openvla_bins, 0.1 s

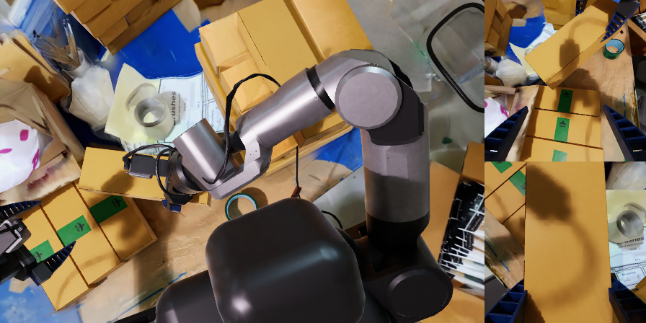R -161 40 909, -42 13 90, 11 -97 20, 85. L -374 127 800, 47 -35 81, 68 73 -7, 102. Camera 1145, 0 -20 -98

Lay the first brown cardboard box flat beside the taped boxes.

128 128 128 128 128 128 179 132 123 130 124 129 143 255
